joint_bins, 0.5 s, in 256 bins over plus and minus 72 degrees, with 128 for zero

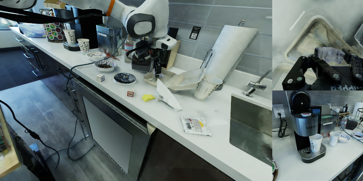R joints -26 60 -10 -52 17 127 8, 746 -419 53, 28 -4 -96, 70 70 17, 65. Camera 207 -676 326, 66 47 -58, 63 -77 10

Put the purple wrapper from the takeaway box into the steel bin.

141 87 127 83 120 138 128 157
